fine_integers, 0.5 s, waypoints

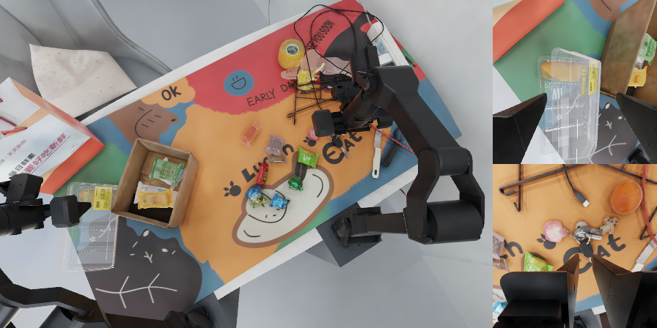R 239 -345 75, 0 0 -100, -37 -93 0, 15. L 391 334 119, 6 -38 -92, -44 -84 31, 86. Camera 153 1 751, 19 -11 -98, -50 -87 0
23898,-34539,7509,-30836,5920,6,1534,39141,33426,11894,27027,-6086,2101,8600

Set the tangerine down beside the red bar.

27266,-40361,7263,-27622,14883,16,1748,39143,33449,11896,27039,-6097,2107,8600
